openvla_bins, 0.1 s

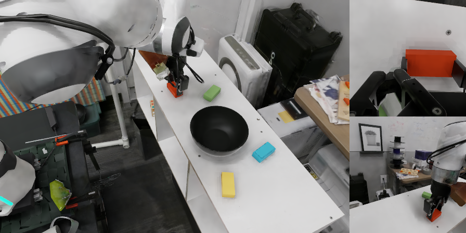R 1 -104 936, 0 64 77, -48 -67 56, 63. Camera 974, 0 -64 -77

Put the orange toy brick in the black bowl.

128 127 125 128 128 128 67
